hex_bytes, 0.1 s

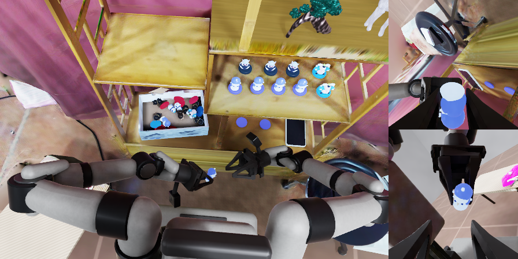R 135 953 274, -91 -14 -40, -40 60 70, 42. L 55 955 249, 79 61 0, -47 60 65, 28. Camera 1135, 1 91 41, 100 -1 0

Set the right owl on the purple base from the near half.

7FF80481B80B80980B8938077E580880C80680CBDA
